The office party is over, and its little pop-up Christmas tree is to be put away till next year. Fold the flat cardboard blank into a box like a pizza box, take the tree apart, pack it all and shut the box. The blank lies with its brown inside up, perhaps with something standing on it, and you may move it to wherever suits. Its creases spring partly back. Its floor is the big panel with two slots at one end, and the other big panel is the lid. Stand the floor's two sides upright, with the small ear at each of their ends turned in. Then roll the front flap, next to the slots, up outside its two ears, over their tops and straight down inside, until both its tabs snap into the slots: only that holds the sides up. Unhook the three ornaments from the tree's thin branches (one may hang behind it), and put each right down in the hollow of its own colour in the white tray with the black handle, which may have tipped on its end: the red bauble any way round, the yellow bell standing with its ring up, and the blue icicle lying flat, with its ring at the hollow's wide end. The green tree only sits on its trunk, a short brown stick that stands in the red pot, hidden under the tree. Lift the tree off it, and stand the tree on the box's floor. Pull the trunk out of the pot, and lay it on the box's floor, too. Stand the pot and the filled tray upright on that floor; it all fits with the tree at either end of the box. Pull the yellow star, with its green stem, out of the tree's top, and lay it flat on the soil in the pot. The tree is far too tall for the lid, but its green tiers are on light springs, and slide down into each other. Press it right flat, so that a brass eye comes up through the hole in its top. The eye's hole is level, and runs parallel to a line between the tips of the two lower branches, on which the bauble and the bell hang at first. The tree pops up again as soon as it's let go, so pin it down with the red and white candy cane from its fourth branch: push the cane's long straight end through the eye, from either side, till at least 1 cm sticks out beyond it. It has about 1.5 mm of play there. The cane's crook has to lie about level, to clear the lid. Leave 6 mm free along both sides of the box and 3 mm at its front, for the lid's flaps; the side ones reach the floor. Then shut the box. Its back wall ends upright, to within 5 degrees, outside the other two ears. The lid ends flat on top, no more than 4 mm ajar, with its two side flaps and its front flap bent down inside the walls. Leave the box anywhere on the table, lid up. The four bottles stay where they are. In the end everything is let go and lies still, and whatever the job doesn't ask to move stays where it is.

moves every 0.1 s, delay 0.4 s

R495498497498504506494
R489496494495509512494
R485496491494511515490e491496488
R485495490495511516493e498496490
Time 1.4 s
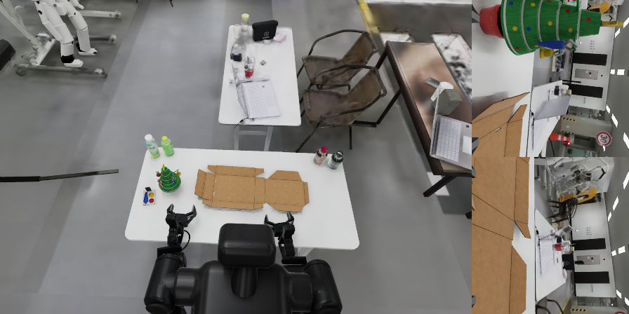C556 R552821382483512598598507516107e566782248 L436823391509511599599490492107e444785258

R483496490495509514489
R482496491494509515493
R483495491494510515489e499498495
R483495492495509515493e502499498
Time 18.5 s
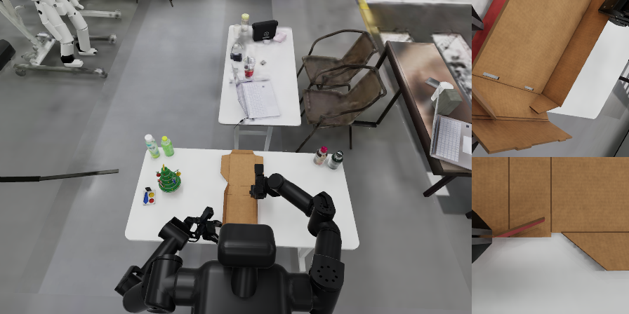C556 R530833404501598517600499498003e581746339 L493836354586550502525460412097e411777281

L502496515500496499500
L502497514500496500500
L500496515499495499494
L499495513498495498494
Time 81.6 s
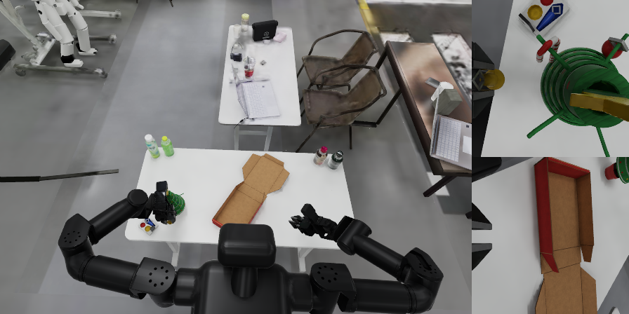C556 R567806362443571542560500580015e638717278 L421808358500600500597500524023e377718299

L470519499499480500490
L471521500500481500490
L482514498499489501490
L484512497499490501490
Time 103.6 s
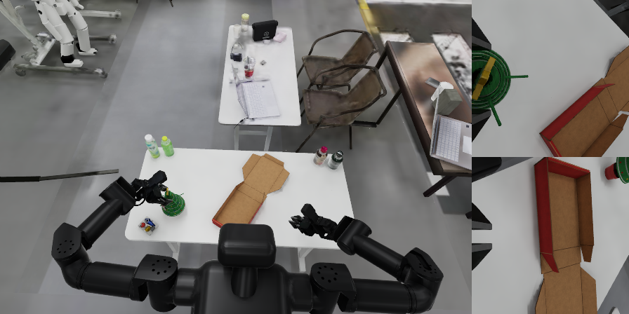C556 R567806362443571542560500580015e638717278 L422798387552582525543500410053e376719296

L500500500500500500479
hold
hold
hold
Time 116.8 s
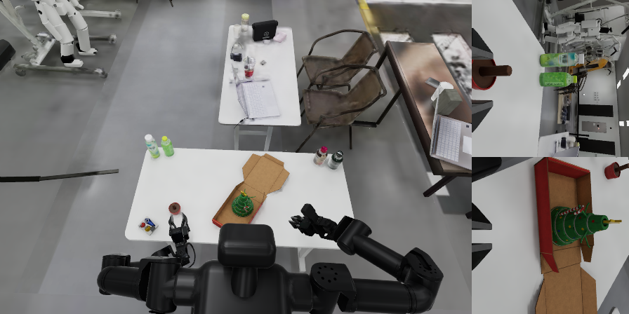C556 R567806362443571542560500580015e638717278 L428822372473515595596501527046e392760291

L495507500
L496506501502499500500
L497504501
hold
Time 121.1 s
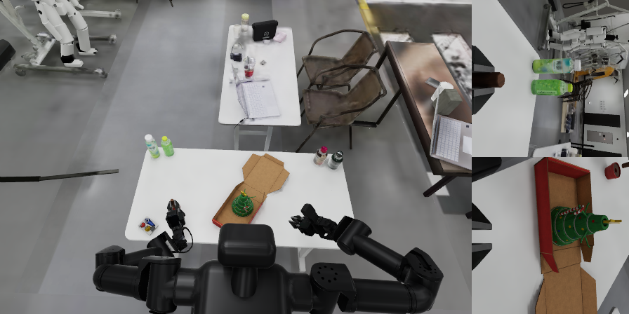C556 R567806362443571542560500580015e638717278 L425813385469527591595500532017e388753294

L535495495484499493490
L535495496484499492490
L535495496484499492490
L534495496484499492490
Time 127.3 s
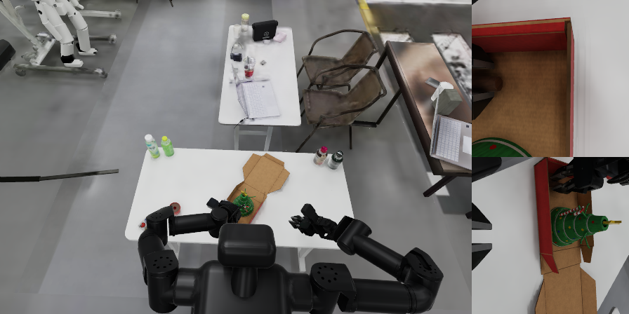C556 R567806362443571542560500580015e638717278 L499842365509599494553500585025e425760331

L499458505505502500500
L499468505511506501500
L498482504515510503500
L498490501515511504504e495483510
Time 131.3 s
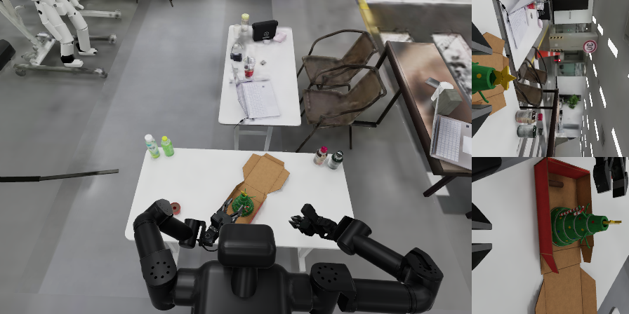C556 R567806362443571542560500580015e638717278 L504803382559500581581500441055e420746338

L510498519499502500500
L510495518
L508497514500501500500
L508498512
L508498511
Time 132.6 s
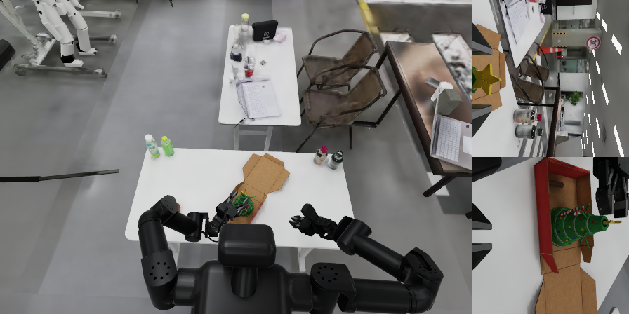C556 R567806362443571542560500580015e638717278 L511802392561502580580498440055e425745341

L501500500500501500472
L500500499500500500480
L500500500500500501491
L500501500500500501491
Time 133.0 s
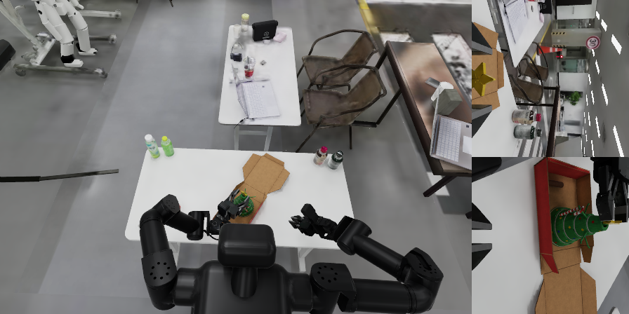C556 R567806362443571542560500580015e638717278 L512802394561501579579499439047e426746341

L500500500500500500491
hold
hold
hold
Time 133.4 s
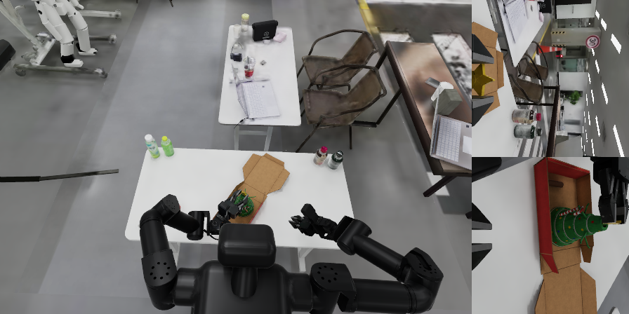C556 R567806362443571542560500580015e638717278 L513802394561502579579499439036e426745341

hold
L500494500
L500488500
L499484501
L499483502
L489481501498502505490
L480477500496505510490
L469483500495507513490
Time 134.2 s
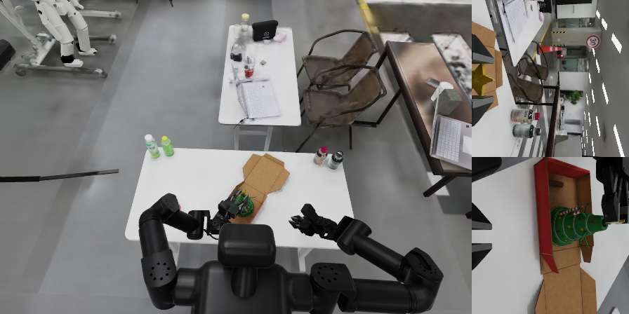C556 R567806362443571542560500580015e638717278 L513798393561502579579498439036e424741342

L465492500494507515490
L461499500494507516490e465456485
L462498499494508515490e468459482
L460498500494506515490
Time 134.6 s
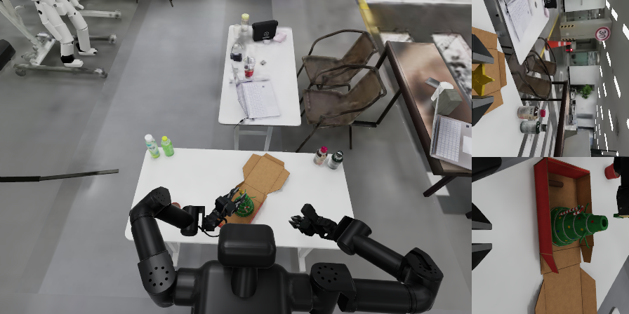C556 R567806362443571542560500580015e638717278 L507793392566514574574504433036e416728343

L462498500494507515490
L462497500494507515490
L461498500494507516490e479470476
L462498500494507516490e479476474
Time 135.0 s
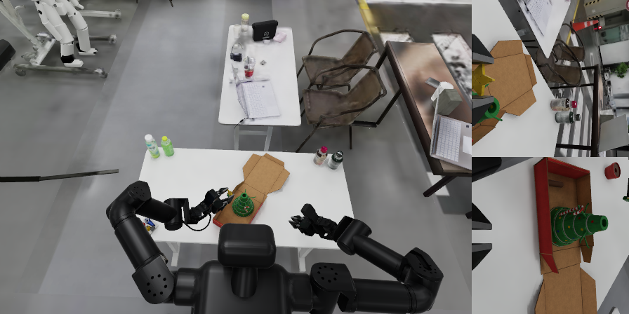C556 R567806362443571542560500580015e638717278 L491795391568537563564513424036e404711338

L463495502495507514490
L465496501495508514490
L463500501494507516490
L464505501494507516490e492493488
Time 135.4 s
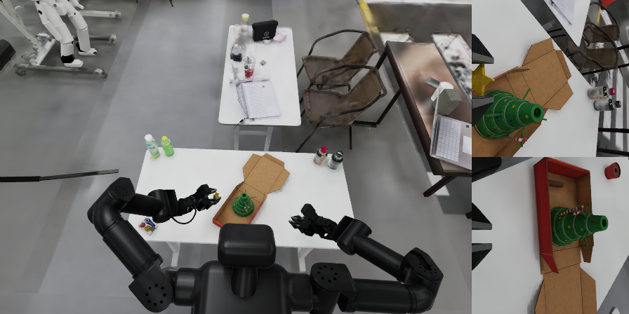C556 R567806362443571542560500580015e638717278 L476797389563559550551517415036e398698331

L466509500494508516490e491501489
L469513501494506514490
L471517500494508515490
L470520499494508516490e508502510
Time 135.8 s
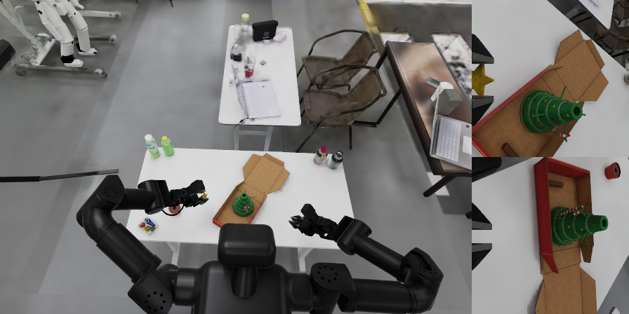C556 R567806362443571542560500580015e638717278 L461799387553577536535519408036e396691327

L470522498493508516490e506507509
L473521498493507514490
L472521498493508515490
L483513498495505509490
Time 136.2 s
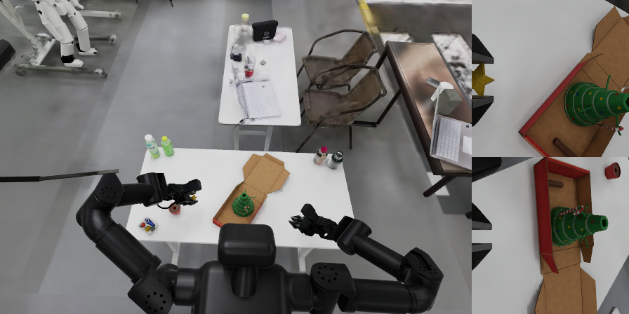C556 R567806362443571542560500580015e638717278 L447806387537590523520516403036e397690328

L484512498496504508490e503508506
L481514498495505510490e502510506
L484513498496504509490
L492508499498503505490
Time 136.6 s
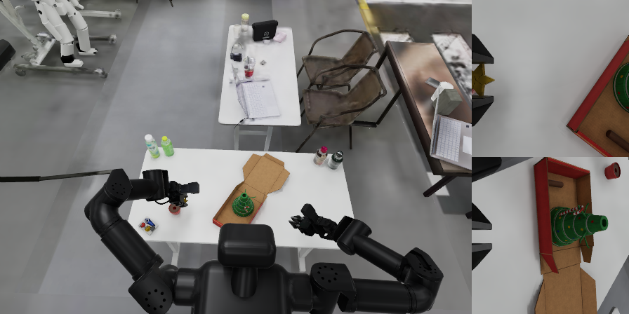C556 R567806362443571542560500580015e638717278 L438813387522597512509510401036e401692332

L493506499498503504490
L490507499497502505490
L491507499498502505490
L492506499498502504490e499508501
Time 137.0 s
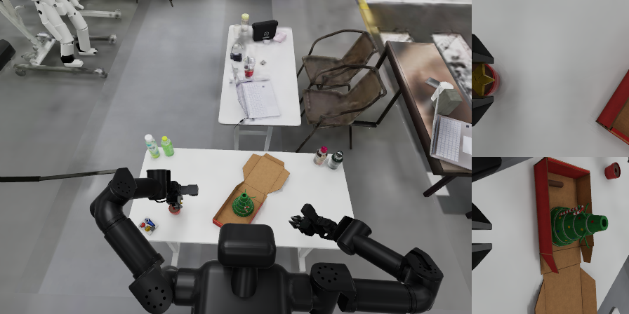C556 R567806362443571542560500580015e638717278 L431818386511599506502506400036e403695335

L493505499498502504490e497508500
L495505500499501503490
L496505500499502503490
L495504500498502503490
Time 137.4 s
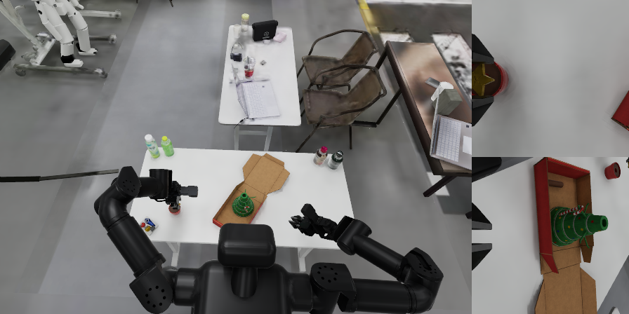C556 R567806362443571542560500580015e638717278 L427820385504600503498503400036e405696337

L496503500
L498501500
hold
hold
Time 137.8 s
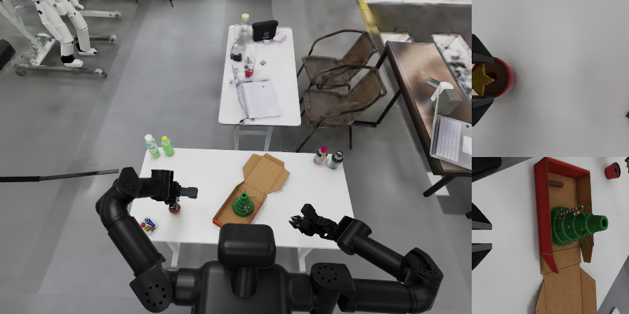C556 R567806362443571542560500580015e638717278 L425822385500600500496500400036e405698337

hold
L499510501
L497518502
L497519501
L499515501
L501512502
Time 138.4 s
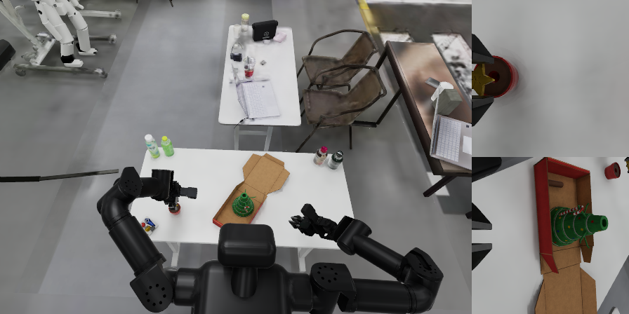C556 R567806362443571542560500580015e638717278 L425823386500600500495500400036e406699338

L501511501
L500509501
L500506501
L501505502
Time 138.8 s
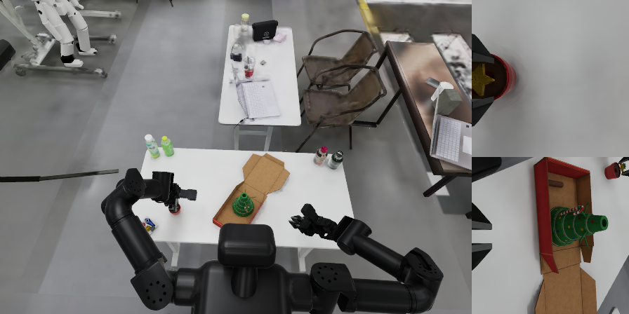C556 R567806362443571542560500580015e638717278 L423830386499600500496500400036e407703339

L502506502
L501508501
L501506500
L501504500501500500514
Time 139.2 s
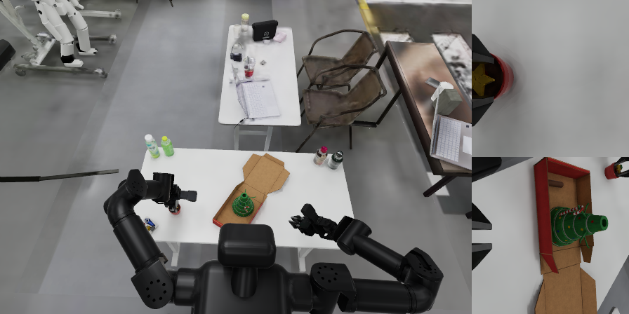C556 R567806362443571542560500580015e638717278 L423833386499600500496500400036e408706340

L500503499501500500511
L500503498500500500507
L500502497
L499502497
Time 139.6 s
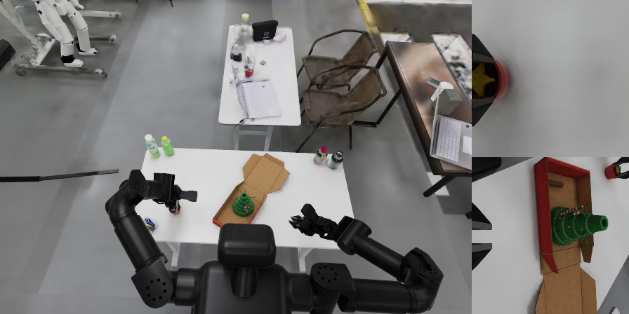C556 R567806362443571542560500580015e638717278 L424834387500600501496501400039e408707341

L499502497
L500502497
L500502497
L499502497
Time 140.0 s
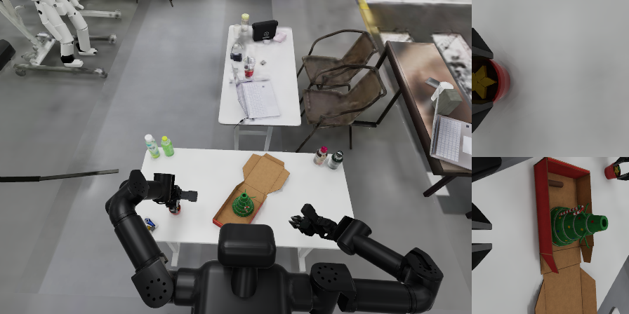C556 R567806362443571542560500580015e638717278 L424834387500600501495501400046e408706340

L499502497
L500502497
L500502497
L499502497
L499502497
L500490497
L500479497
L508467500501505501500
L516463498501510501500
L525469495501515502500
L529477494502517502500e505482498
L522487495501512501500e502491498
L524488494501511501500
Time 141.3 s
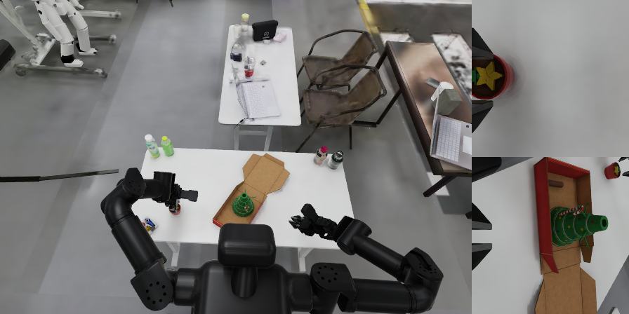C556 R567806362443571542560500580015e638717278 L427824384499600500488500401046e407700339

L528487493501514502500
L525489495501512501500
L523489495501512502500
L528488493502515502500
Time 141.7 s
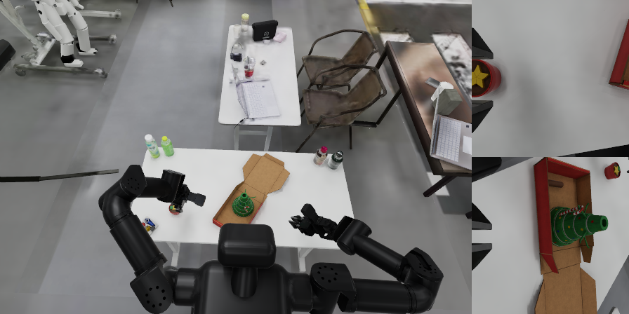C556 R567806362443571542560500580015e638717278 L436818381496600502469500405046e409693339

L525490495501512501500e509492503
L524489495502512502500
L529488492503515503500
L525490494502512501500
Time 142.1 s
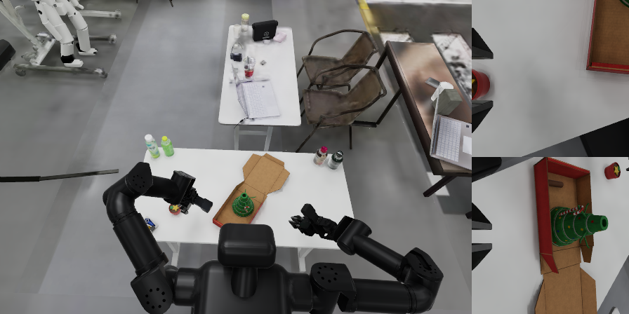C556 R567806362443571542560500580015e638717278 L447813378494600504451500413046e415688340

L524489495503511502500
L528488493505514504500
L526490494504512502500
L525490494504512502500
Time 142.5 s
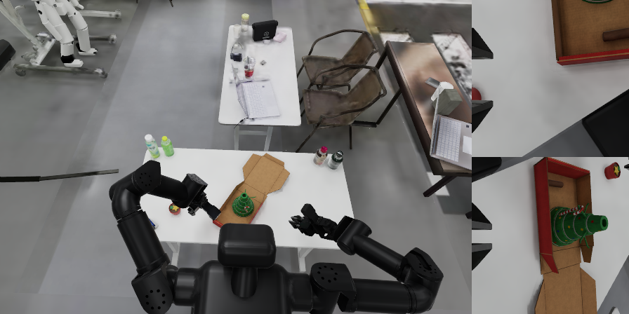C556 R567806362443571542560500580015e638717278 L456810375492599507436501423046e421684342

L529487494506514503500
L526489494505512502500
L525490494504511503500e512498502
L529488493505514504500e514499503
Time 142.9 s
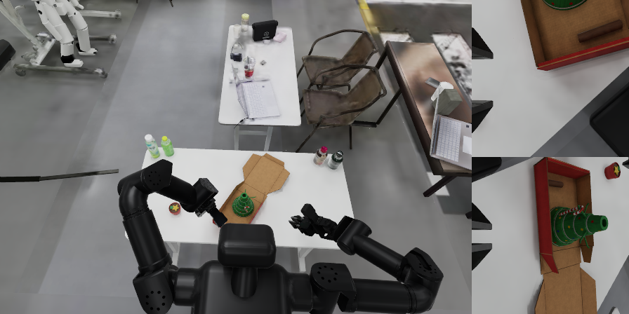C556 R567806362443571542560500580015e638717278 L465806372489598514425502434046e428681343

L526492491503511502500
L525493492504511502500
L530491493505514503500
L526492493504512503500e510504504
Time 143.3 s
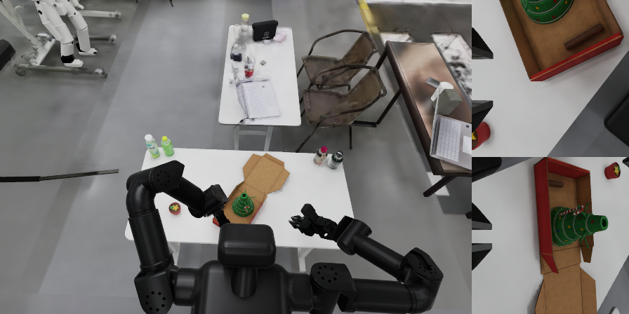C556 R567806362443571542560500580015e638717278 L476801369488596524414502450046e436678343

L526496497508507501500e509516509
L533502495510503498500
L528504492507504499500
L527509496509502498500
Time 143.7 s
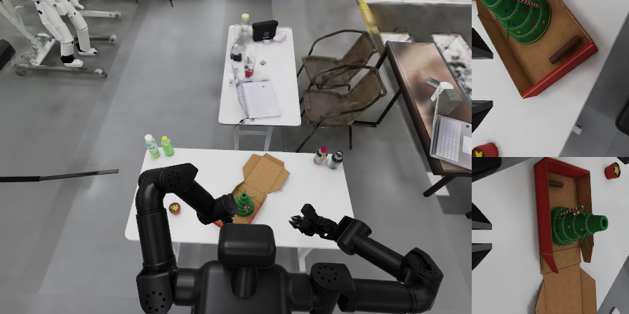C556 R567806362443571542560500580015e638717278 L486798367489594532406500465046e444678345

L531512502514499496500e530545514
L526513497509500497500e521542512
L521517495507499497500
L522514503512498497500
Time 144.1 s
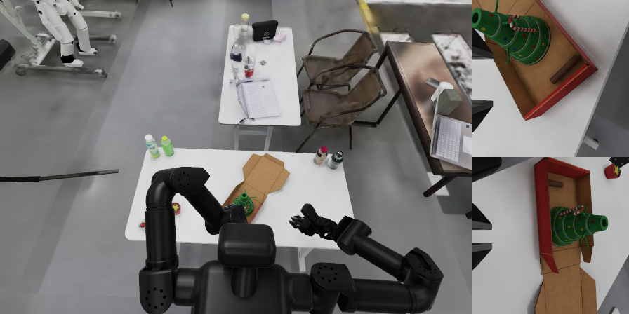C556 R567806362443571542560500580015e638717278 L496798367491588546406508468046e452687348

L518521496509498498500
L509517496505498499500e496549501
L508516497505498499500e496545498
L508513500505498499500
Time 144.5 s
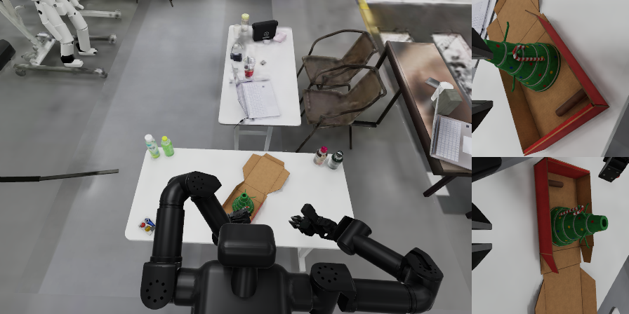C556 R567806362443571542560500580015e638717278 L507801368496579561406518470046e458704352

L506512501504498499500
L507509501504499499500
L506507500503499499500
L506507500502499499500
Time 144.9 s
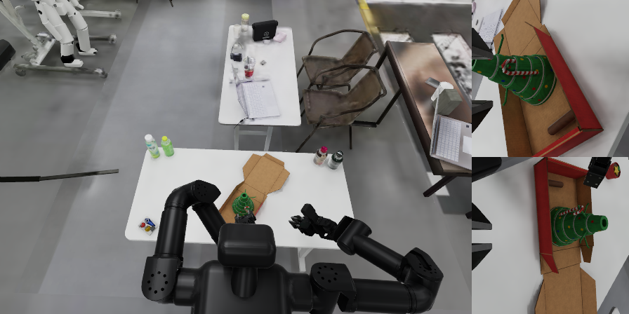C556 R567806362443571542560500580015e638717278 L512806368496574568407523470046e457722352

L507505501503500499500
L507505501503500499500
L505505500502499499500e496518495
L503502499e496512496
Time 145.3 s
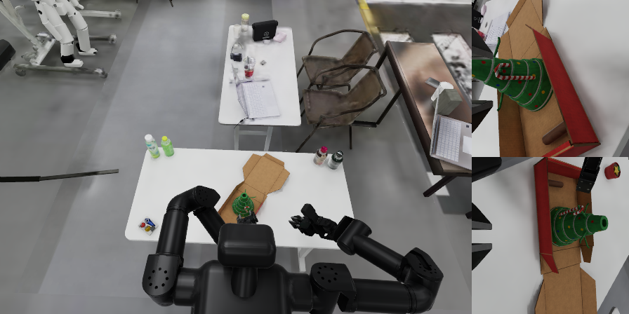C556 R567806362443571542560500580015e638717278 L514808369497570571408526470046e457731350

L499502500
hold
hold
hold
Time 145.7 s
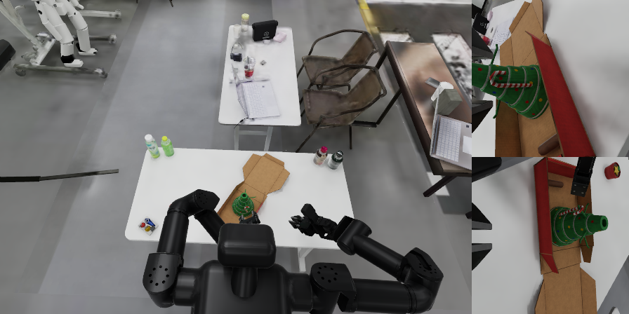C556 R567806362443571542560500580015e638717278 L517810369497568574408528471046e457736349

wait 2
L500507510500501500500
L500513518501502501500
L497512516
L499510512500501500500e481518493
L499509510e480519492
L496510509
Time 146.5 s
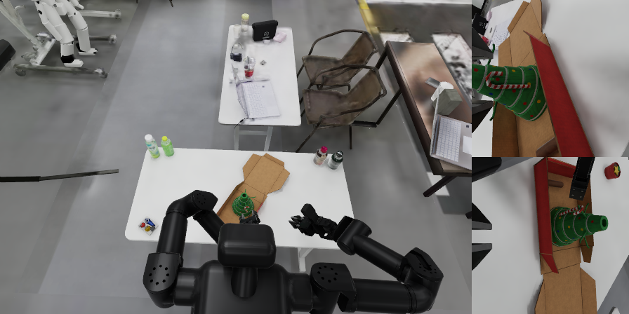C556 R567806362443571542560500580015e638717278 L517812373498567574408528473046e454738348

L500507506
L500504505
L499504504e491511494
L499505505e489513493
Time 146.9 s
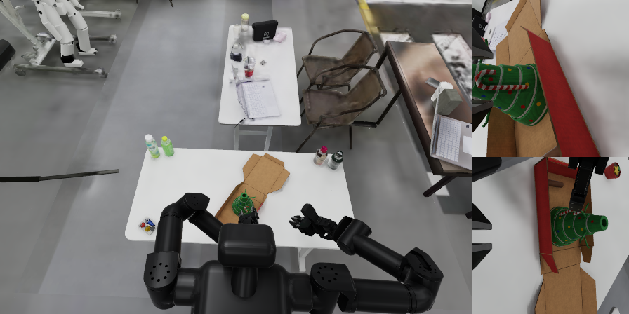C556 R567806362443571542560500580015e638717278 L517816377499567574408528474046e449743346

L497507505
L500505505
L500503503
L500502501500500500470e495507496
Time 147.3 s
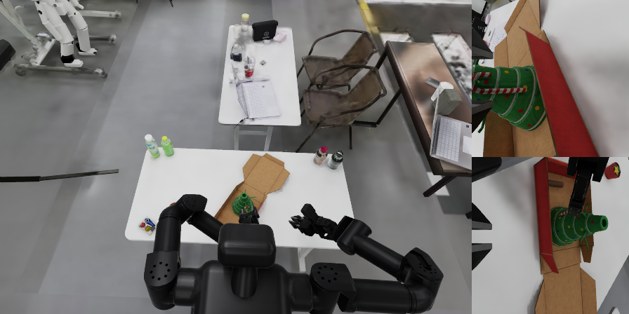C556 R567806362443571542560500580015e638717278 L516818379499567574408528474046e447746345

L500501500500500500470e495506496
L498501499499499500479
L500500499500500500491
L500500500500500500491
